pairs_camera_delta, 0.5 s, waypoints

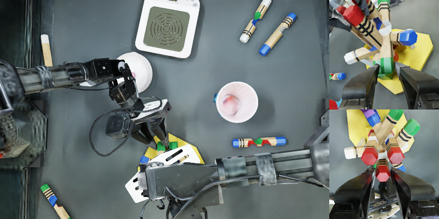R -2 126 708, 6 7 100, -84 54 1, 22. L -12 89 787, 44 84 33, -83 24 51, 22. Camera 863, -6 -7 -100

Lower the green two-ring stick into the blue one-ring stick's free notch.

R: position x=-1 y=+0 z=+0 rotation rx=-0.2 ry=+0.0 rz=+0.7 grip=+16 | L: position x=+0 y=-1 z=+1 rotation rx=+0.5 ry=+0.0 rz=-0.5 grip=+17
